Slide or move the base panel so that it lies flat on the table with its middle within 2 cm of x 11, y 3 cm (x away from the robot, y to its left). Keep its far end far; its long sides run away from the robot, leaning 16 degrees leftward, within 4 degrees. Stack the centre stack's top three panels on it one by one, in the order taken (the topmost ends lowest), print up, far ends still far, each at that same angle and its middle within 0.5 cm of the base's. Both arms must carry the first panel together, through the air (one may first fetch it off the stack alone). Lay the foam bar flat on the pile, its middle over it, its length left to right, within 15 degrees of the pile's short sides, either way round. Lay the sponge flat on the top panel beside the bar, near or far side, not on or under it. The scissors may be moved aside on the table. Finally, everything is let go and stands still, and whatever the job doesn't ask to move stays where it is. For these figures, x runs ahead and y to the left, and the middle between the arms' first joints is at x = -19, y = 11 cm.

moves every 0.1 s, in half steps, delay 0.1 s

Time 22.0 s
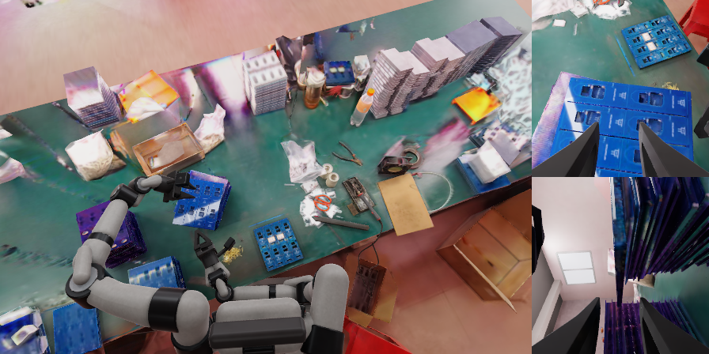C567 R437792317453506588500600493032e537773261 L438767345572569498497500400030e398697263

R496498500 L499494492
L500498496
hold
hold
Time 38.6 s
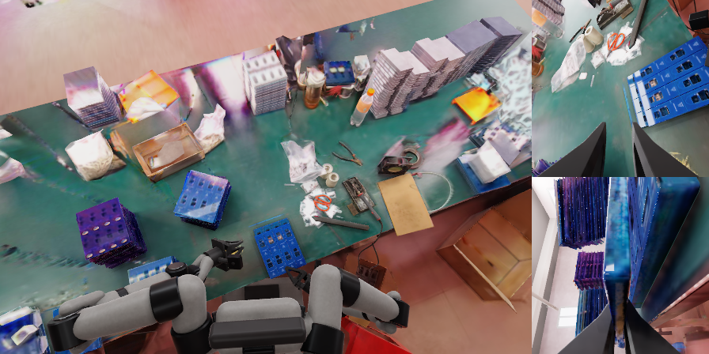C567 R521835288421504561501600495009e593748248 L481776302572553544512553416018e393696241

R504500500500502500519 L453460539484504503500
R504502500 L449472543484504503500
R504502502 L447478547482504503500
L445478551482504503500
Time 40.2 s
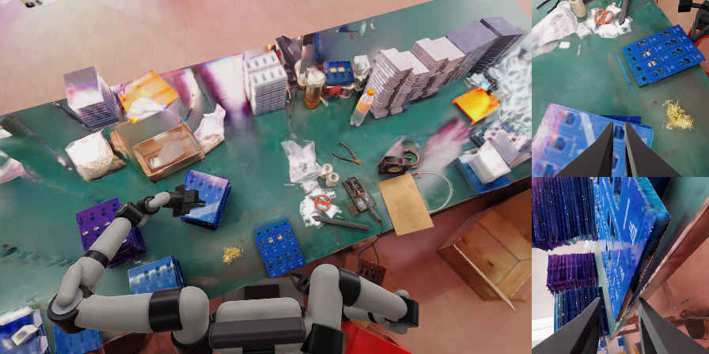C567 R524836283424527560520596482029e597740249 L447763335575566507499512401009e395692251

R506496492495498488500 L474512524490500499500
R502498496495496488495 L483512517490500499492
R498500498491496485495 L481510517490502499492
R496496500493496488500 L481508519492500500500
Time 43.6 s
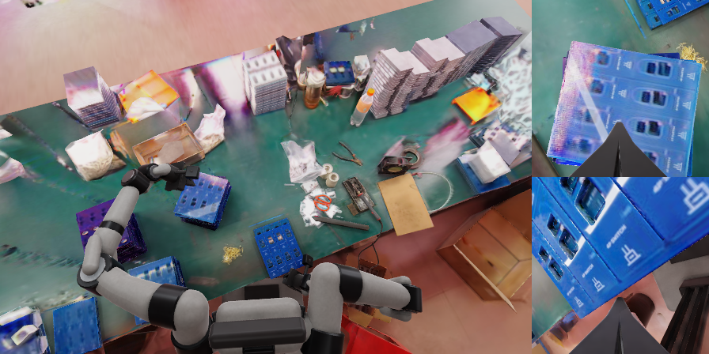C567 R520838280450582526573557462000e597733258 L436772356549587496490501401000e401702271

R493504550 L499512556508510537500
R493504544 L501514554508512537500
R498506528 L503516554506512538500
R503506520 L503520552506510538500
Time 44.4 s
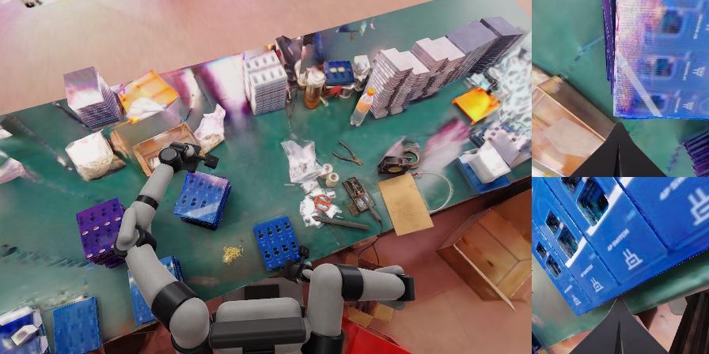C567 R517839288450583526574556462000e594733264 L432781377497600502476501403000e418706289

R508476493 L505514514503506516500
R508460499 L502502506
R509460509e505458512 L496496504
R514476507e501466516 L494496504
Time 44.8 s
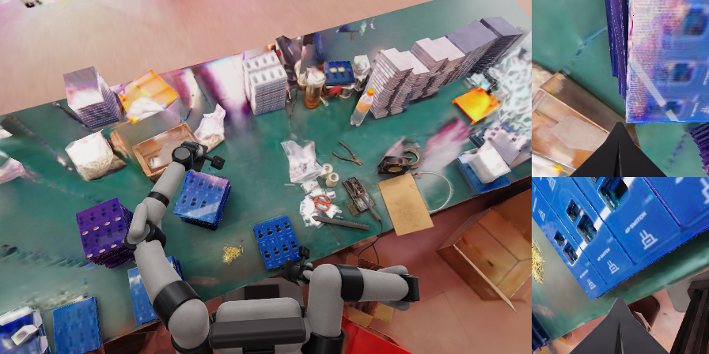C567 R517833287449582525573557462000e595730264 L434784379488599502473499404000e422707292

R509478511 L494496504
R505480514 L496496504
R504482504 L498496502
R510490501
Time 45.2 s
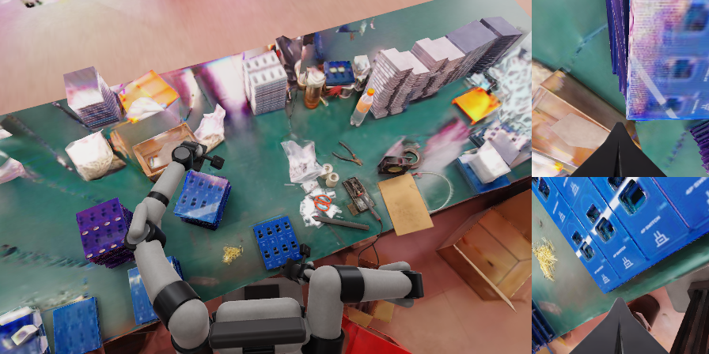C567 R517828288449582526573557463000e596724266 L433783380487599503473499404000e422707292

R512490503
R510492501e497480512
R508492500e495480514
R503490512
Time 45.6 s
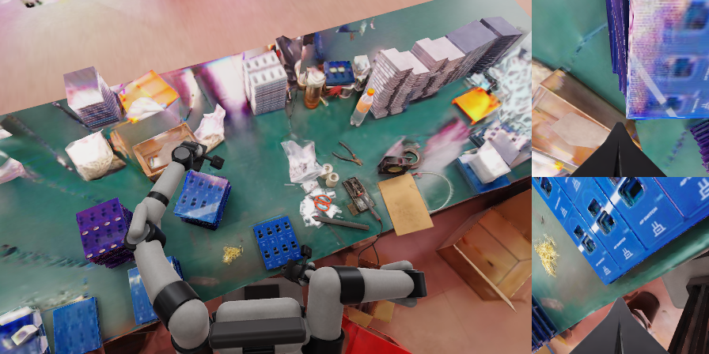C567 R517825286450583525573556462000e596721266 L433783380487599503473499404000e422707292

R505492516
R506498506
R506500504
R506502504
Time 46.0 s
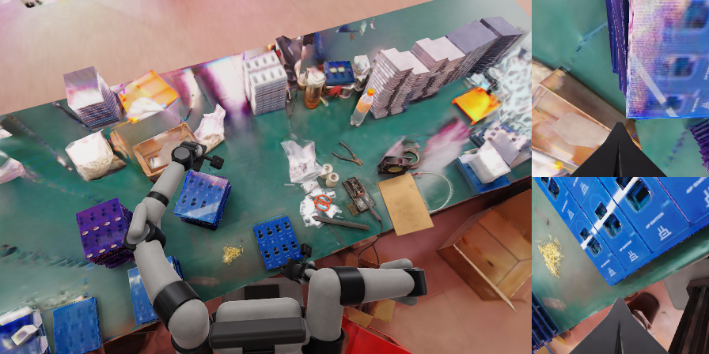C567 R517824288450582526574557463000e596720267 L433783380487599503473499404000e422707292

R506502502
R506502502
R506502502
R506502500
R504502502
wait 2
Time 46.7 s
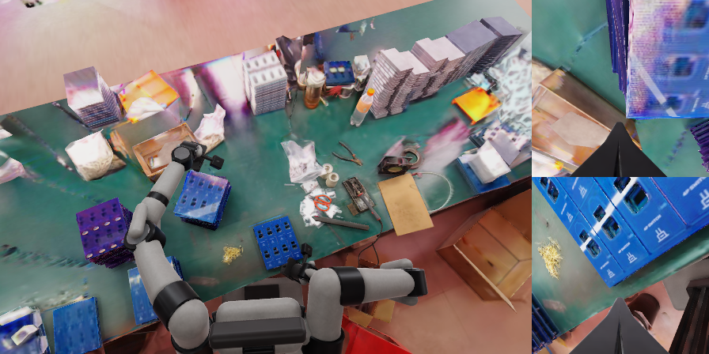C567 R518824288450583526573556462000e596720267 L433783380487599503473499404000e422707292

hold
R500498502 L500504500
R498496502 L500508500
R496490506502502502514 L500520500
R491482509504502506505 L500530500
R489476511505502508500 L502540500
R485472513505502510500 L508550499
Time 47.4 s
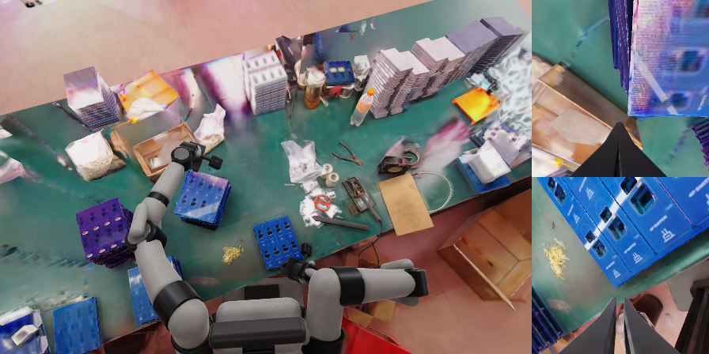C567 R517822289449581528572558462003e596719267 L431786381485599504473500404000e423708293

R479466519507502512506 L508544500
R475462520507502514507e500484504 L508536500
R466458524509502517507e498486506 L508524502
R460456526511502517505 L508516500
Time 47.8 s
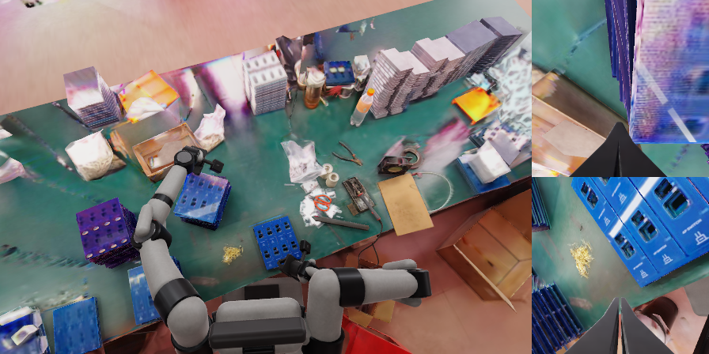C567 R513816292443575533566566463002e597717266 L431793381485599504473499404000e425712294

R452458523511504519505 L506508500
R446460523513504519500 L506504500
R440462522513504521500 L506502500500500496540
R437464520511504521500 L506502500500500496540
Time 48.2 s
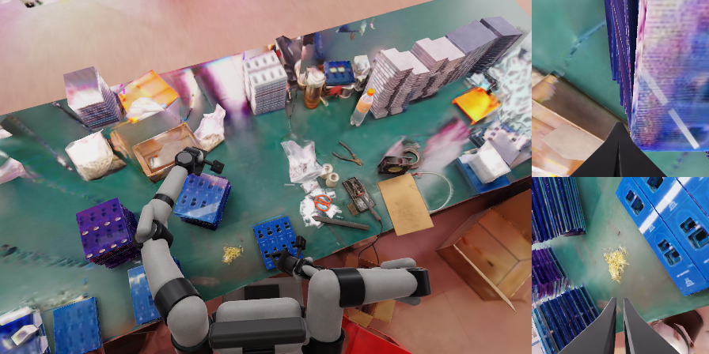C567 R505808297436565540556576467006e596717267 L431794381486599504473500404005e425713294

R437468520511504521505 L506504500498500498540
R433468518513504521505 L504504498498500498540
R431472516513504521500 L504502498498500500540
R429474514511504521500 L502502498500500500532
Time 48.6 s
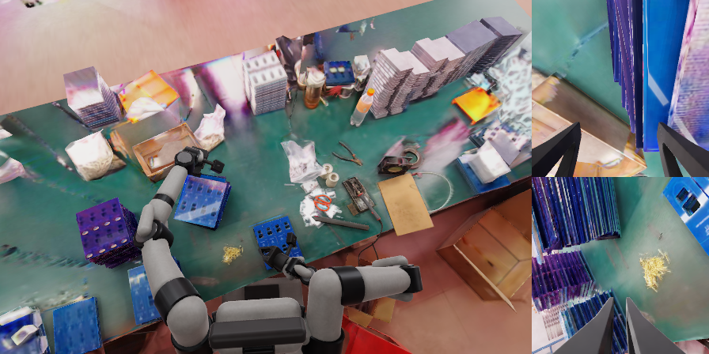C567 R494803302430553548545585471010e593724270 L432795381487599504473500404067e426713294

R431478516511506521500 L500500500500500500515
R431480516513508519500e472570500 L500500500500500500505
R433486514513508519506e468574498
R433490508509508519506
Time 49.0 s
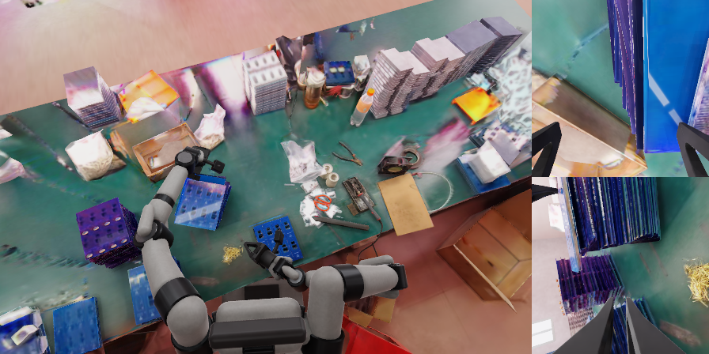C567 R480797306427539556532592477011e588735271 L432795381487599504473500404089e426713294

R433490510511508517506 L498486498
R431486516513510517500 L498470500
R429486514511512517500 L499466484497496490492
R429488512511512517500 L500466472497494480492
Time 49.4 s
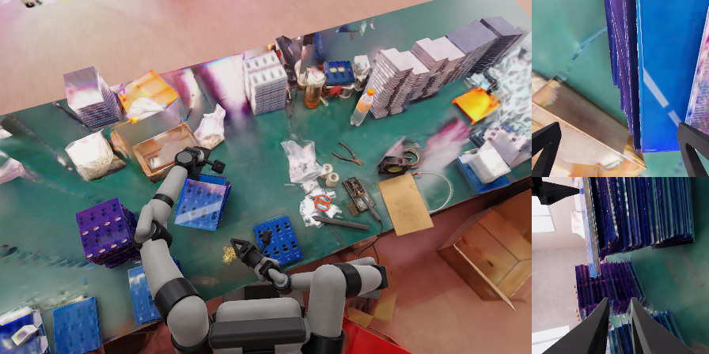C567 R468796309428527564520596482018e579748272 L433793380490599503473500404088e424712293

R427488511511514517505 L495468460496492472484
R429490514509516515505 L491468451494490468488
R429490512509516515505 L491466449494490468482
R429488512509516513500 L495464452496490466489
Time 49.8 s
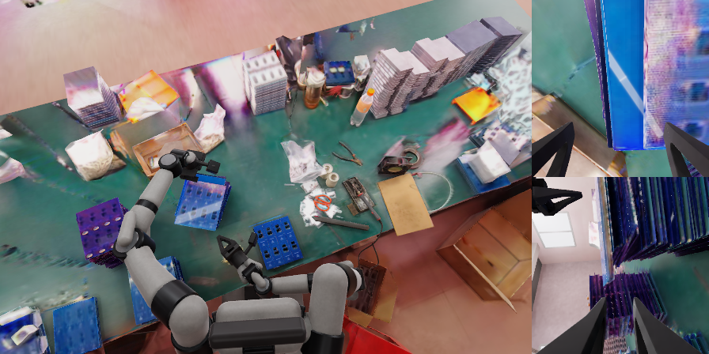C567 R455795312433516573510599487022e565760270 L435786372511599499478502402065e414708286

R433492510507518510500 L499466452494490466483
R433490510505518510500e412546468 L497468452496490466489
R439490510503518508500e416538469 L499466454496490466482
R445494507502516506500 L497468454496490466488
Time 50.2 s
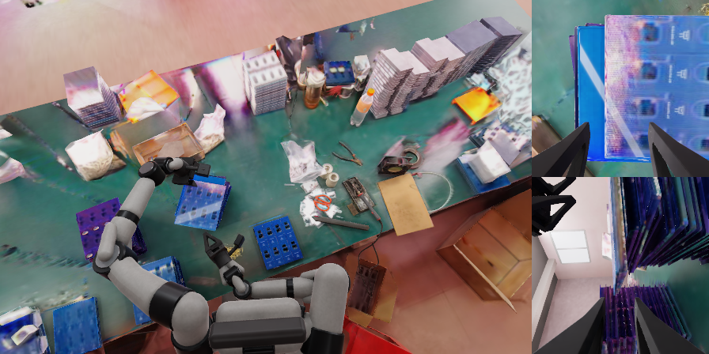C567 R443794315442508581503600492024e550769267 L437779361536593496485502401041e406705277

R454498505502514504505 L499466454496490466483
R463496508502512502505 L501468456496490468489
R478492505502508502500 L498480474497494480495
R484494505 L497484480499496484489
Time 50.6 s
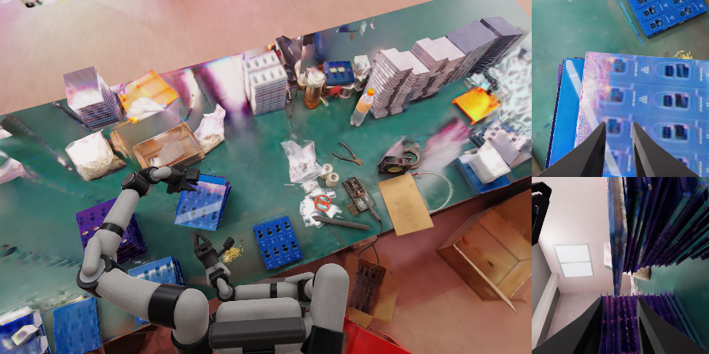C567 R435794316450507586501600492028e537772263 L437773352557582496491501400020e400703269

R488500503500504500500 L503480476499496480489
R490500503 L501480476499494482500
R490496503502504502500 L495486482499494488500
R494498504 L501490490500498492500
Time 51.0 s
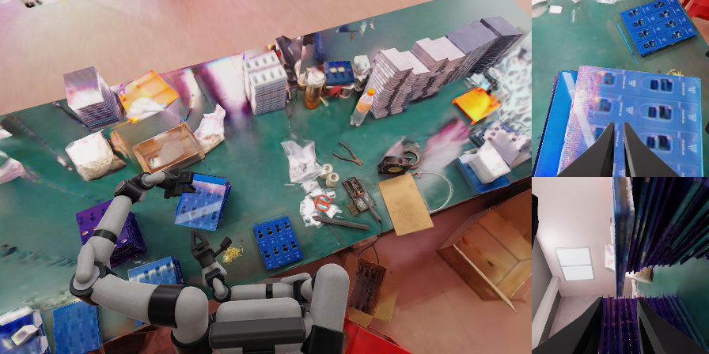C567 R433794317451507587500600493028e534772263 L438769348567574497495501400007e398702265

R496498502 L503494490499498492493
R496496502 L503494490499498492493
R496496502 L501492488499498492500
R496498502500502500500 L501492488499498492500
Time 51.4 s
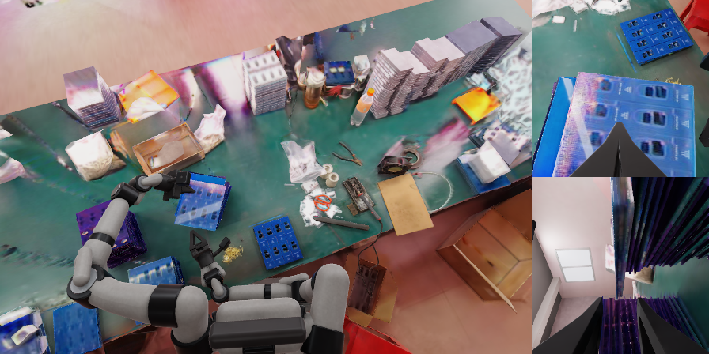C567 R432794317452506587500600493028e533773262 L438767346571570498496501400000e397701263

L501494488498498494500
Re492500500 L501498490e497500492
L503498490500500496500
L502496494
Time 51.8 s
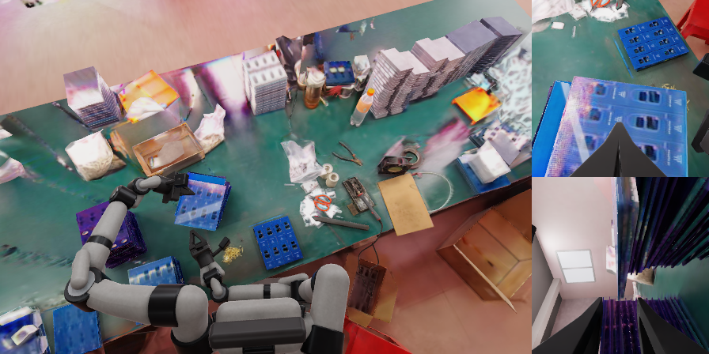C567 R432793317453506588500600493028e532773262 L438767344574568497497499400000e396700261

L498494500
L500496502
L500496502
L500496502
L500496502
L500496502
L500496502
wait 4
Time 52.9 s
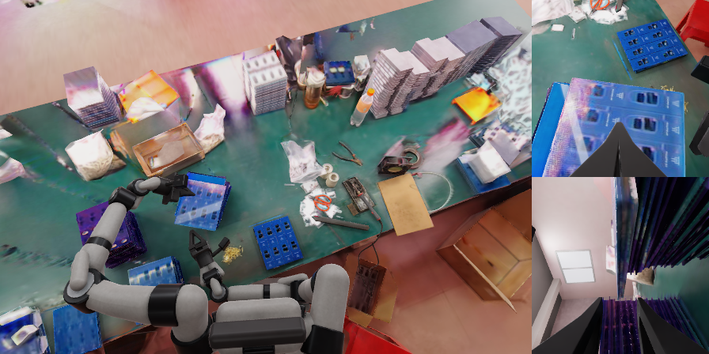C567 R431793317453506588500600493028e532773262 L438766343574567498497500400000e396701260

R500500508500506500500
R501500516500508500500
R504496534500514502495
R509496551502520502495
R505496540502516500495
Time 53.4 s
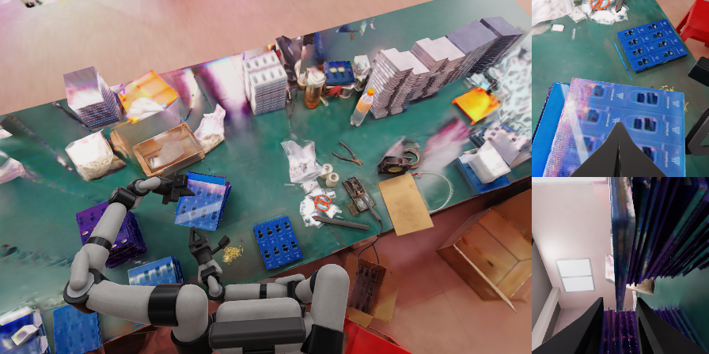C567 R432794322460507591500600493025e529773262 L438766343574567498497500400000e396701260

R502496524500510500500
R501494512500506502487
R501492508500502500487
R500490502500500500485
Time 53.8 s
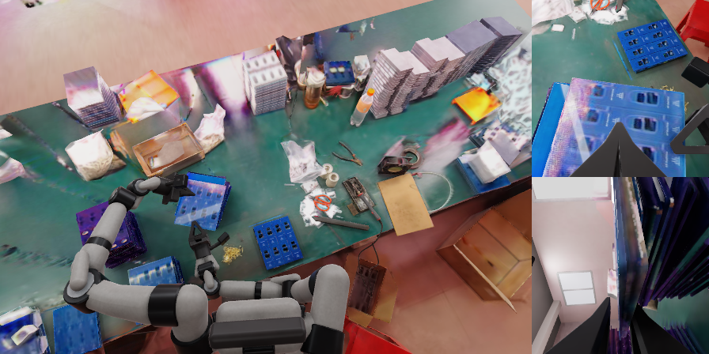C567 R433793326466506594499600493012e525772262 L438766343574567498497500400000e396701260

R500486502500500500491
R500488502500500500493
R500488502500500500493
R500470502500500500493
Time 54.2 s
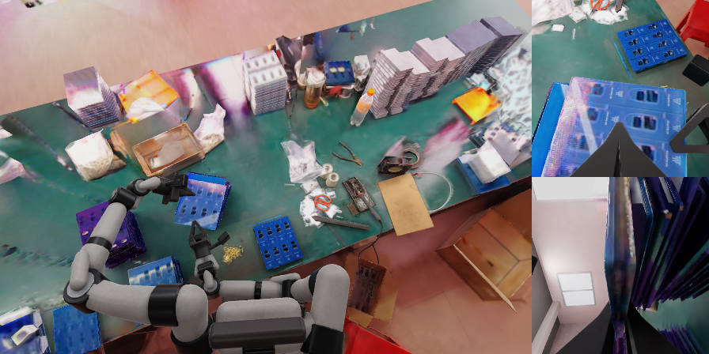C567 R433792326467506594499600493008e525772263 L438766343574567498497500400000e396701260

R498454502
R498434504
R496422504
R496442506506498504493
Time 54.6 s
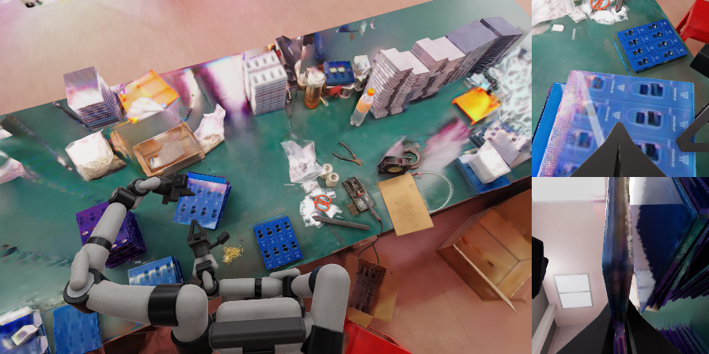C567 R434785326467509594501600491007e525770266 L438766343574567498497500400000e396701260

R496472506506498502493e502498504
R498492502
hold
hold
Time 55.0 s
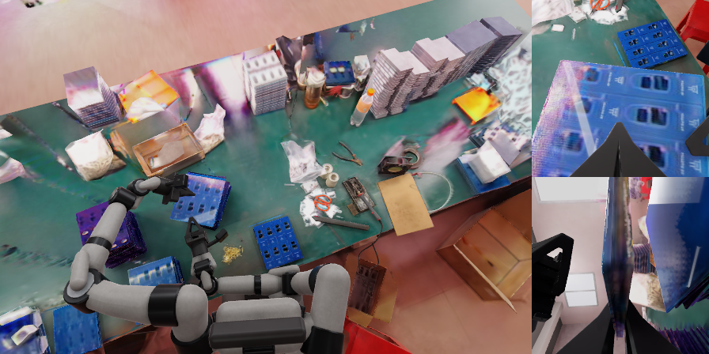C567 R433779326467506594499600494007e525769269 L438766343574567498497500400000e396701260

hold
hold
hold
hold
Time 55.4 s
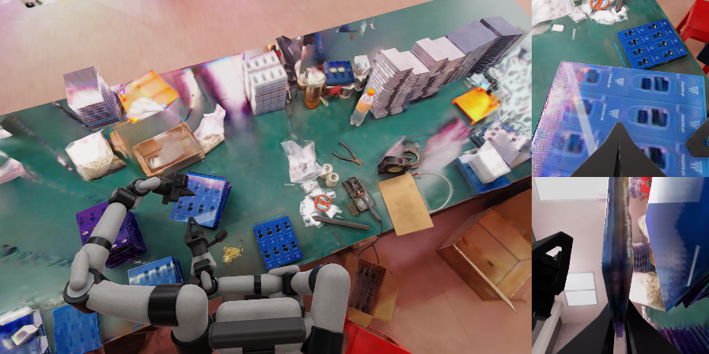C567 R433779326467506594499600494007e526769269 L438766343574567498497500400000e396701260

hold
R510500501
R520500499500498500493
R542498497500494502493
R560496498500492500493
R574502497500492498493
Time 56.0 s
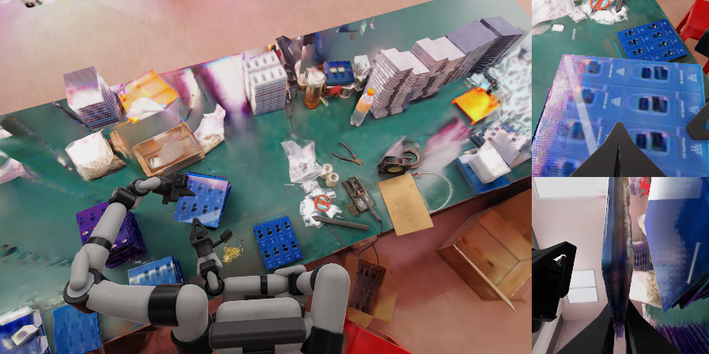C567 R438779325464506593498600493007e533769269 L438766343574567498497500400000e396701260

R574506495500492498493
R574504495500492498493
R546502497
R546500499502494500493
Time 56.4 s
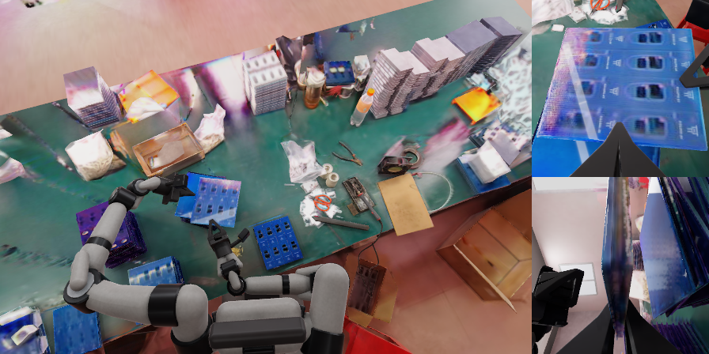C567 R453780324459507591500600492007e550768269 L438766343574567498497500400000e396701260

R556496496502492502493
R578500497502494500493
R558506500
R554502497500494498493
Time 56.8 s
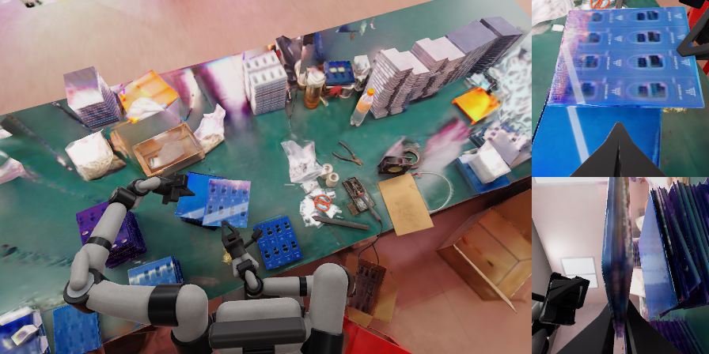C567 R464780323455506589500600493007e564764267 L438766343574567498497500400000e396701260

R562496496502492500493
R578498499502494500493
R556506499
R554506495500494500493
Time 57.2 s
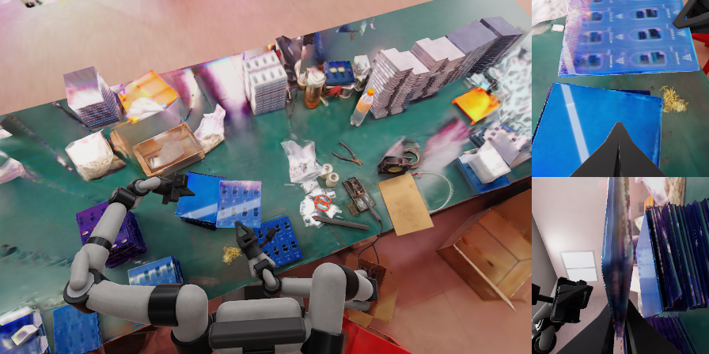C567 R476781322451506587500600493007e578757263 L438766343574567498497500400000e396701260

R561502492500492502493
R581508491500494498493
R555512489
R553512489500496500493
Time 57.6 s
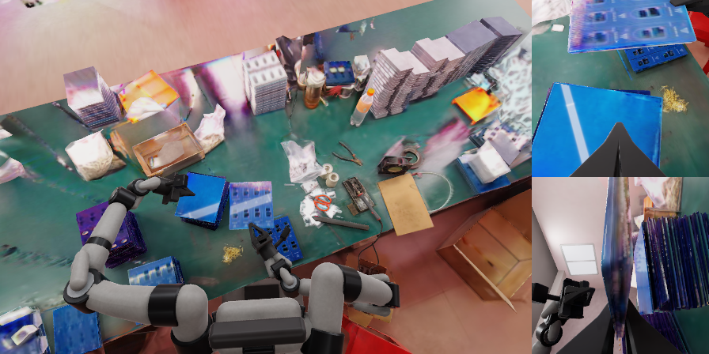C567 R488781321446506584501600494007e589746259 L438766343574567498497500400000e396701260

R559510486500492504493
R577518485498494500493
R555516489
R545520485500496500493
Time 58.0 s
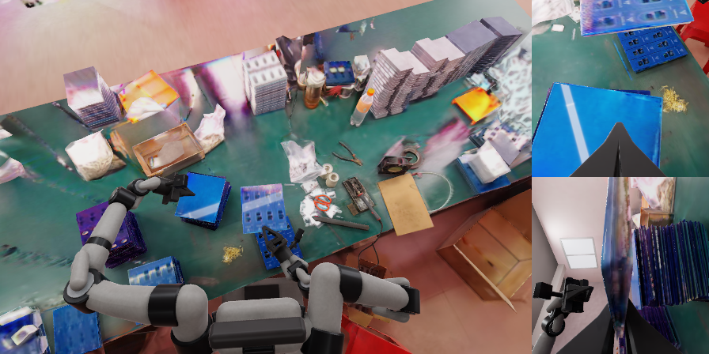C567 R500784319442506582501600494007e597734256 L438766343574567498497500400000e396701260

R546524477500492502493e516454497
R564540472498494498493e516448497
R545530483
R531532480500494500493
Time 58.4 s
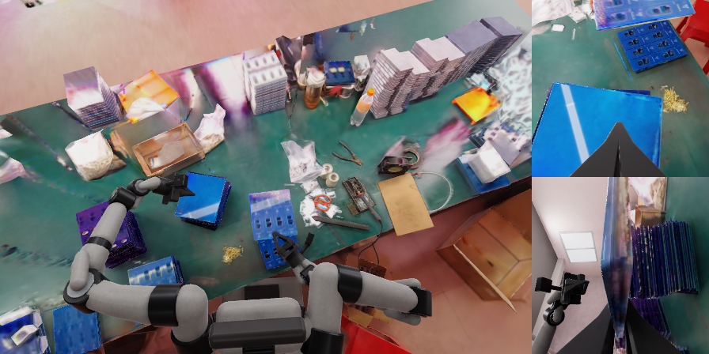C567 R510790314439506579501600494008e600727255 L438766343574567498497500400000e396701260

R524540469502492504493
R538560464500494498493
R524542473
R513536477500496502493
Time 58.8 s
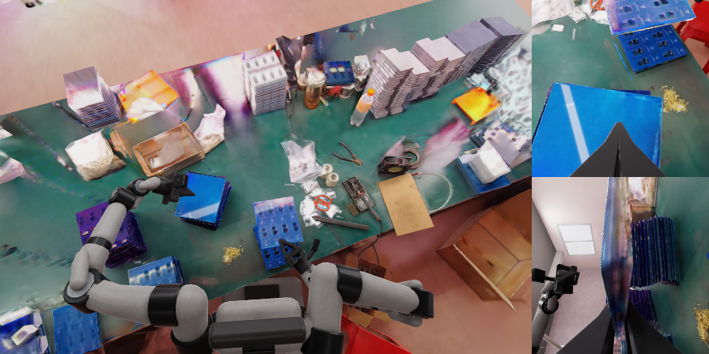C567 R515798308435506576502600494008e601726254 L438766343574567498497500400000e396701260

R512544471502492504493
R519564459500492500493
R506538472
R499534476500496502493
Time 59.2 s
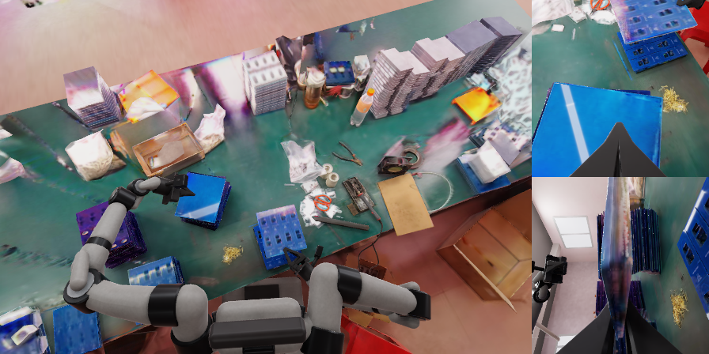C567 R519808302431507572503600494008e600730253 L438766343574567498497500400000e396701260

R502544472502492504493
R508564460500492502493
R502538472
R496532476500496504493
